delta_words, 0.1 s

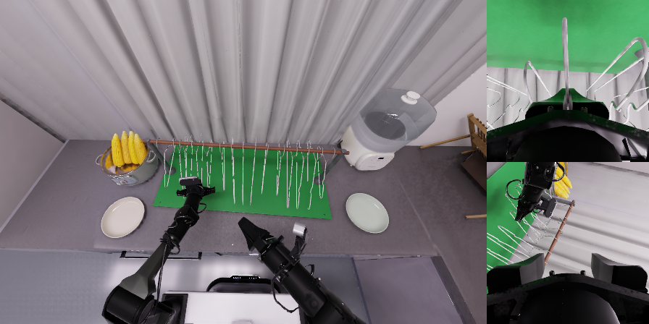R 12 447 87, -64 24 73, -33 -94 1, 60. L -212 718 339, -7 52 85, -100 1 -8, 2. Camera 865, 0 85 53, 100 0 0

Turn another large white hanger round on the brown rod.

R right 0 tipaway 0 open 1 L left 2 away 1 tipaway 0 close 2
